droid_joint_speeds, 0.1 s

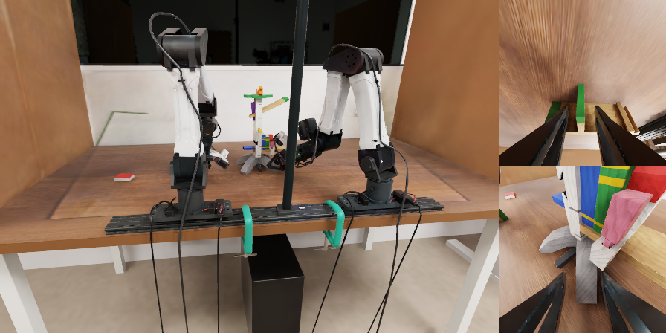R joints 25 110 26 51 -22 -13, 329 -27 30, 55 67 -49, 77 -64 -2, 49. L joints -8 93 46 -48 -15 68, 226 259 33, -6 26 -96, -97 -24 0, 37. Camera -597 174 378, 93 -11 -36, -12 -99 0

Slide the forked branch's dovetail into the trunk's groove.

[0.01, -0.02, -0.02, 0.00, 0.01, 0.00, 0.51, 0.00, 0.00, 0.00, 0.00, 0.00, 0.00, 0.63]
